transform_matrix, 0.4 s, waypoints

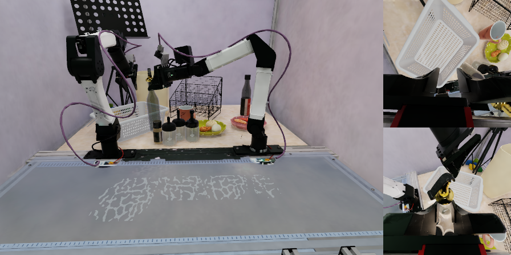R 182 144 251, 36 91 -20, 93 -37 0, 26. L 263 257 234, 52 -20 -83, -11 -98 16, 46. Camera -816 3 429, 93 -3 -36, -4 -100 -1
right matrix: 0.072 0.929 0.362 0.182 0.185 -0.369 0.911 0.144 0.980 0.001 -0.199 0.251; gripper: 0.026
left matrix: 0.847 -0.113 0.520 0.263 -0.011 -0.981 -0.196 0.257 0.532 0.160 -0.832 0.234; gripper: 0.046

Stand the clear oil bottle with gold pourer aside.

right matrix: 0.055 0.899 0.435 0.195 0.108 -0.438 0.892 0.098 0.993 -0.002 -0.121 0.350; gripper: 0.000
left matrix: 0.847 -0.112 0.520 0.263 -0.010 -0.981 -0.195 0.257 0.532 0.160 -0.832 0.234; gripper: 0.045
